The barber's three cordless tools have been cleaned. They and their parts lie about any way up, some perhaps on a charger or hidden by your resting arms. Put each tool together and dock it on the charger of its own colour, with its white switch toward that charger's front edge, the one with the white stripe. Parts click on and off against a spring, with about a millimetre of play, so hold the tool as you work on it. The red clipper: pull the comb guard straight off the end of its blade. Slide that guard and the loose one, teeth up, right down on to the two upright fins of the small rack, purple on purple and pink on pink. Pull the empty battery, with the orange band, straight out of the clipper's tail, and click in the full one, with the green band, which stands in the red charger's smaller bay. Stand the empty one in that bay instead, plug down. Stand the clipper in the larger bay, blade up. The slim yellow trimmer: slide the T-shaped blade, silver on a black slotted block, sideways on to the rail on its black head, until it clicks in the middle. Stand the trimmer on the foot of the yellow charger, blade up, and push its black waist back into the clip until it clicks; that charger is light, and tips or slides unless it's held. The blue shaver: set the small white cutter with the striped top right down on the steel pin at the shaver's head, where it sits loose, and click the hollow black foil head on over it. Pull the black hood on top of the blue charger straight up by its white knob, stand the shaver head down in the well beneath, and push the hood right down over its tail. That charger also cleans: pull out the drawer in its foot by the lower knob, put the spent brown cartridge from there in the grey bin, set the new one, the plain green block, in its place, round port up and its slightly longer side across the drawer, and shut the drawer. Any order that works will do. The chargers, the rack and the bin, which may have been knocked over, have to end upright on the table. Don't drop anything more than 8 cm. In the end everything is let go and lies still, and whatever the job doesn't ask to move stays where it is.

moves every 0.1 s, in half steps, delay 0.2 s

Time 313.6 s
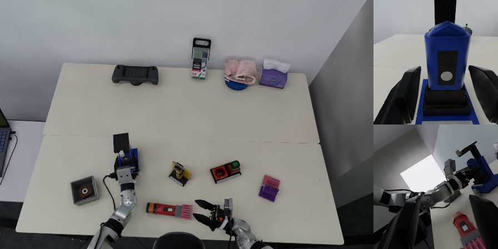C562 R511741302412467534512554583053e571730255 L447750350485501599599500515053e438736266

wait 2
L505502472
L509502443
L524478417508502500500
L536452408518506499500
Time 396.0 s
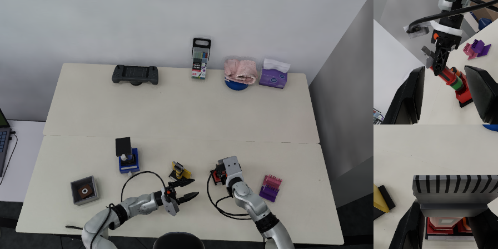C562 R537743343473553581595499532040e572719268 L512733316595488528528569433043e437723279

R500506500502500502490
R502510500504502502490
R502514500
R498514500
R498516498
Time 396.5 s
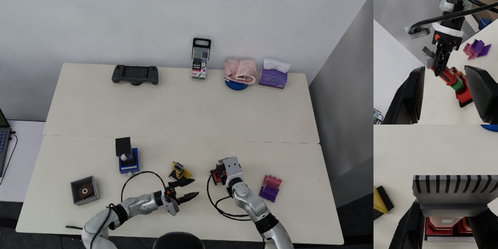C562 R537744343474551582595499531040e572720267 L512733316595488528528569433043e437723279

R500520498
R502516498
R502510498
R502508498
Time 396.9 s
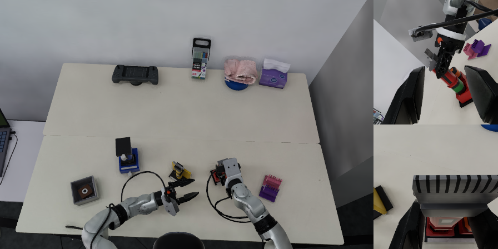C562 R537746343474550582595499531040e571721267 L512733316595488528528569433043e437723279

R502508498
R502508498
R502506498
R502504498
hold
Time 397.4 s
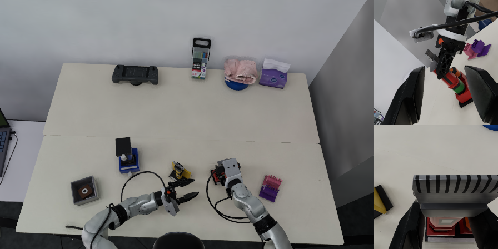C562 R537747343473551582595499531040e571721267 L512733316595488528528569433043e437723279

hold
hold
hold
hold
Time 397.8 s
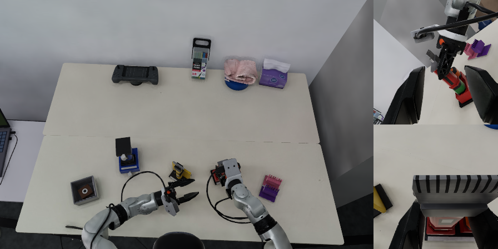C562 R537747343474551582595499531040e571722267 L512733316595488528528569433043e437723279

R500508500
R498516500
R500522500500502500490
R500524498498504500490
R500514500
R498506500
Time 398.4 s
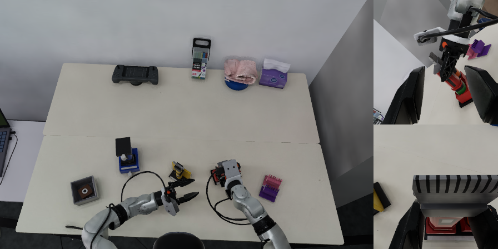C562 R537750342474551582595500530040e571723266 L512733316595488528528569433043e437723279

R498500500500500500514
R498500500502500500514
R498500500502498500512
hold
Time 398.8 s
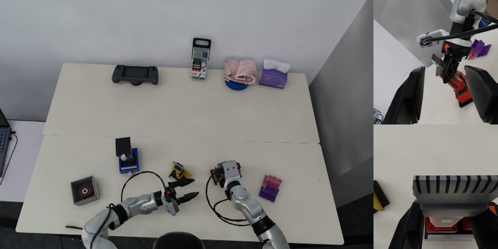C562 R537751342475552582596500529046e570723266 L512733316595488528528569433043e437723279

hold
hold
hold
R503492482
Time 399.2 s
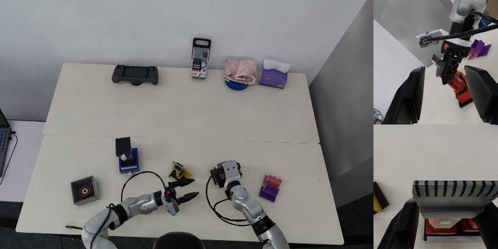C562 R537751343475551582596499530053e571723265 L512733316595488528528569433043e437723279

R510478463
R514464449
R515456445
R536458452
R554462461
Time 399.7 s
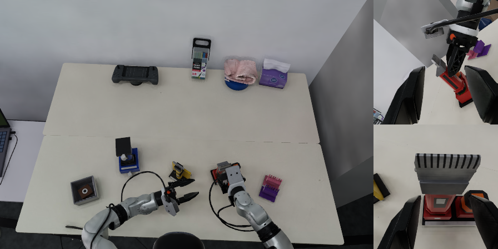C562 R540749336476552582595497530053e574720260 L512733316595488528528569433043e437723279

R555466479504500506500
R548474492504498506500
R526480503504500506500
R518486505
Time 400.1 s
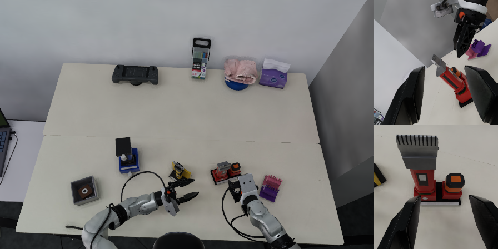C562 R550744328475553581595498531053e580713251 L512733316595488528528569433043e437723279

R506490506
R504494504
R506496502
R506496502
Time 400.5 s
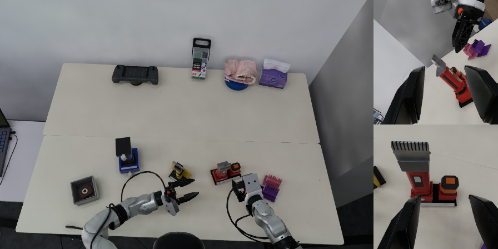C562 R552743329475552582595498530053e580711250 L512733316595488528528569433043e437723279

R504496502
hold
hold
hold
hold
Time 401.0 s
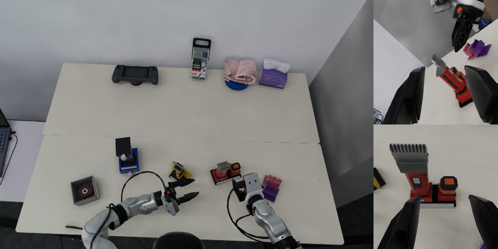C562 R552743329475551582595499530053e580711250 L512733316595488528528569433043e437723279

hold
hold
hold
hold
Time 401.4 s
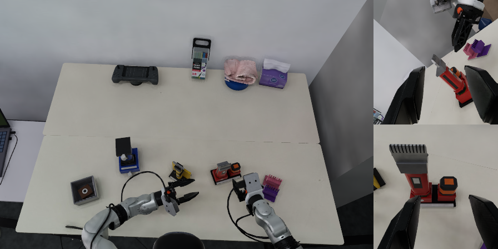C562 R552743329475551582595499530053e580711250 L512733316595488528528569433043e437723279

hold
hold
hold
hold
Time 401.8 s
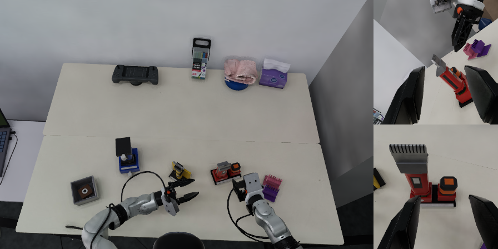C562 R552743329475551582595499530053e580711250 L512733316595488528528569433043e437723279

hold
hold
hold
hold
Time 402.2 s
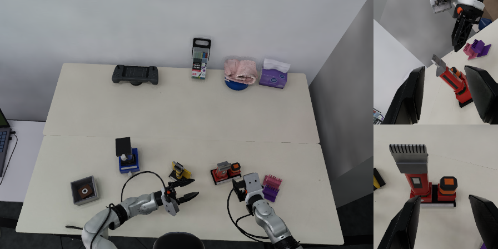C562 R552743329475551582595499530053e580711250 L512733316595488528528569433043e437723279

done
